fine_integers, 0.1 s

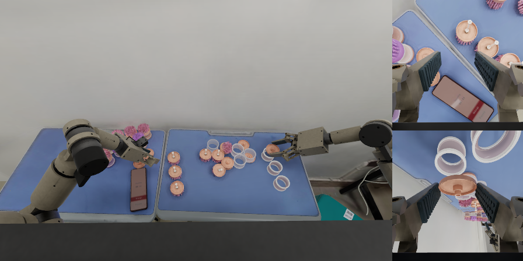R 462 -314 83, 26 61 -75, -93 38 -2, 50. L 421 162 103, 28 -32 -90, -70 -71 3, 48. Base. Head 0 53. Camera 78 0 721, 60 -1 -80, -1 -100 0
46168,-31396,8348,-13963,20567,5072,4994,42111,16208,10285,26708,-10893,5826,4761,0,0,0,3,9201

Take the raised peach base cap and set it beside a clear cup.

46535,-32504,8012,-13763,20624,5079,3688,42374,17040,10055,27040,-10414,5771,4836,-3,1,1,-2,9194
